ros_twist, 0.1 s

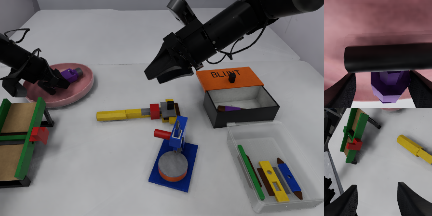R 374 -24 178, -4 81 -59, 60 -45 -66, 44. L 568 272 35, 43 -40 -81, 70 72 1, 59. Camera -2 -16 427, 74 -4 -67, -5 -100 0

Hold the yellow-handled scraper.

right_twist: {linear: {x: 0.041, y: -0.009, z: -0.050}, angular: {x: -0.22, y: -0.47, z: 0.48}}
right_gripper: {position: 0.045}
left_twist: {linear: {x: -0.056, y: -0.093, z: 0.080}, angular: {x: 0.17, y: -0.02, z: -0.43}}
left_gripper: {position: 0.060}
